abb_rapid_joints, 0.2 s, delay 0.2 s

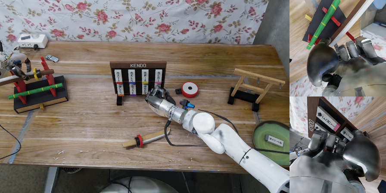R joints -40 -52 -47 -103 -148 -2 -12, 607 -89 104, 92 1 -39, 0 -100 -2, 35, tips 30 -136 246, 30 -181 245, 29 -143 144, 51 -138 138, 63 -148 117. L joints 27 49 11 -75 51 -10 -49, 655 470 145, -5 6 -100, 96 29 -3, 10, tips -39 159 225, -39 180 226, -14 157 133, 6 160 130, 24 168 117. Camera 32 -28 877, 57 0 -82, -1 -100 0
T_ROB_R: MoveAbsJ [-39.6,-51.6,-46.5,-102.7,-147.6,-1.6,-12.3], vmax, fine, tool0;
T_ROB_R: g_MoveTo 34.6;
T_ROB_R: Set_thumb [29.5,-136.3,246.5];
T_ROB_R: Set_index [29.6,-180.6,245.2];
T_ROB_R: Set_middle [28.6,-142.8,144.4];
T_ROB_R: Set_ring [50.8,-138.5,137.7];
T_ROB_R: Set_little [63.3,-148.2,117.0];
T_ROB_L: MoveAbsJ [27.4,48.7,10.7,-74.6,51.4,-10.2,-48.9], vmax, fine, tool0;
T_ROB_L: g_MoveTo 10.2;
T_ROB_L: Set_thumb [-38.6,159.0,225.0];
T_ROB_L: Set_index [-39.1,180.4,226.1];
T_ROB_L: Set_middle [-14.1,157.5,133.1];
T_ROB_L: Set_ring [5.5,159.9,130.3];
T_ROB_L: Set_little [23.5,168.2,116.8];

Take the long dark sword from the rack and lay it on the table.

T_ROB_R: MoveAbsJ [-45.4,-57.2,-44.9,-110.9,-146.4,-2.6,-8.0], vmax, fine, tool0;
T_ROB_R: g_MoveTo 36.7;
T_ROB_R: Set_thumb [29.7,-136.8,246.3];
T_ROB_R: Set_index [29.7,-180.3,245.1];
T_ROB_R: Set_little [63.3,-148.3,117.0];
T_ROB_L: MoveAbsJ [30.0,49.2,8.5,-83.6,49.9,-7.2,-53.8], vmax, fine, tool0;
T_ROB_L: g_MoveTo 0.0;
T_ROB_L: Set_thumb [-38.6,158.7,225.2];
T_ROB_L: Set_index [-39.1,180.3,226.1];
